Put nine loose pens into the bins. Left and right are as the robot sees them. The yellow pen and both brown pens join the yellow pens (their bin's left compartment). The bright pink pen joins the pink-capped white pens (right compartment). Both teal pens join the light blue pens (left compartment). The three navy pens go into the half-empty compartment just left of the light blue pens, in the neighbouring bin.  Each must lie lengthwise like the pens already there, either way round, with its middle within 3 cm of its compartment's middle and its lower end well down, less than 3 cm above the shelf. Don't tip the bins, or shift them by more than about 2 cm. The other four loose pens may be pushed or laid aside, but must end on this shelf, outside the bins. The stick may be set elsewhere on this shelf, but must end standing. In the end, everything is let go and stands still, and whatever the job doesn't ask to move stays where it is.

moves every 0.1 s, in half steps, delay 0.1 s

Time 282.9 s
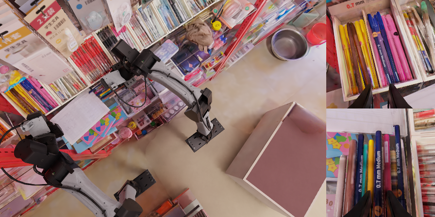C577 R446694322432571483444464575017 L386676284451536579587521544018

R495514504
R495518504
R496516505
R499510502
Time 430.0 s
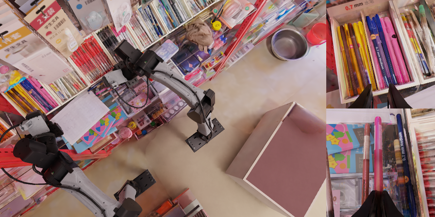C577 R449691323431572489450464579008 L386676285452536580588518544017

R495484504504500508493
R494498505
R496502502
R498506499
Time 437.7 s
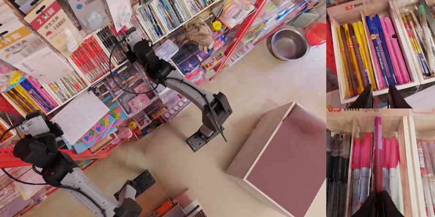C577 R462684369445529578581499558009 L386676285452536580588518544017

R498500499502500501507
hold
hold
hold
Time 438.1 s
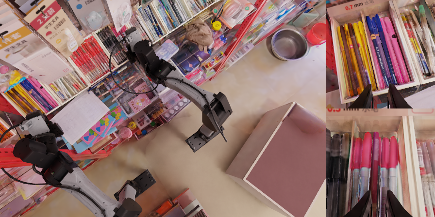C577 R462684369445529578581499558017 L386676285452536580588518544017

hold
R505480484500498500500
R512458471501496498500
R518458443501490496500
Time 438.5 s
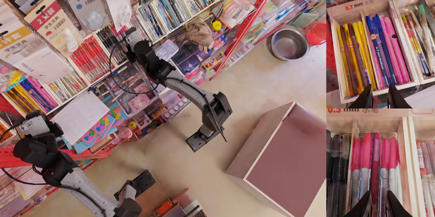C577 R463684369445529578581499558017 L386676285452536580588518544017

R521460420503486492500
R517474402506480489500
R510498424502484487500
R503514427502480481500
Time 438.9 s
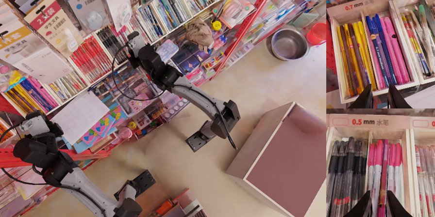C577 R466677357439527575577496564017 L386676285452536580588518544017

R500520424503474477500
R499520419504472475500
R492510418505464474500
R485506421507460470500
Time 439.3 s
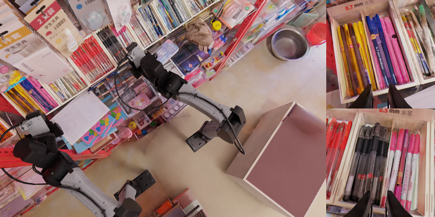C577 R465678346433531568568489572017 L386676285452536580588518544017

R477512425508454466500
R472510428508452466500
R467500435511450468500
R463498439511448468500
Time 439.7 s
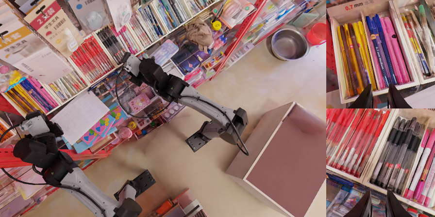C577 R462679337425538554549477584017 L386676285452536580588518544017

R457510445511446466500
R454524448511446463500
R454534452509446462483
R452536454509446462483
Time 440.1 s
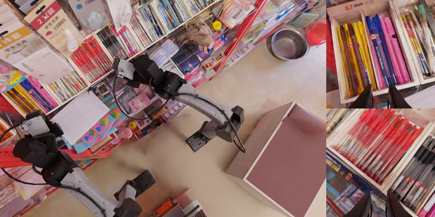C577 R455679331420546538524467591004 L386676285452536580588518544017

R449536461509446464500
R448538466509446464500
R445544473509444464500
R447546477510446467500
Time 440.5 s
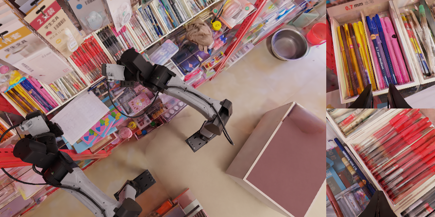C577 R445681329420556523497459591000 L386676285452536580588518544017

R465544476506458472500
R478546476502466474500
R483540477500470477500
R480534480499474482500
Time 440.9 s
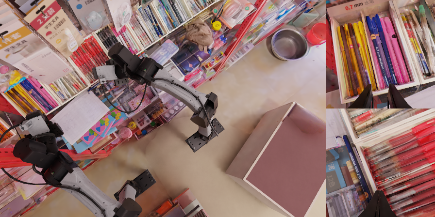C577 R439685329423563512478456587000 L386676285452536580588518544017

R485538481498478483500
R492542481495482484500
R493538482494486485500
R495534484494490488500
